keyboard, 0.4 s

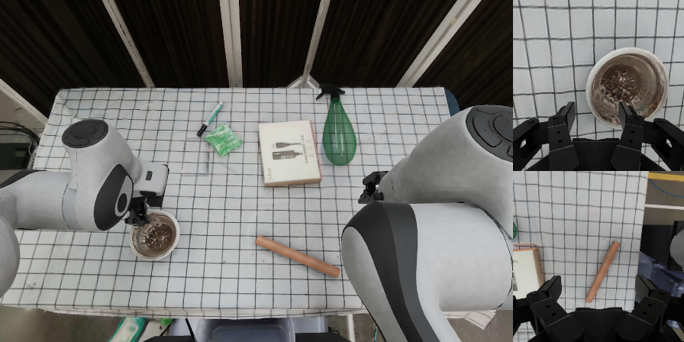R 215 535 111, 1 100 -3, 4 -3 -100, 85. L -271 729 192, -1 99 -12, -4 -12 -99, 51. Camera 838, 1 93 38, 100 -1 0

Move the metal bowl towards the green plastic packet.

L> f11
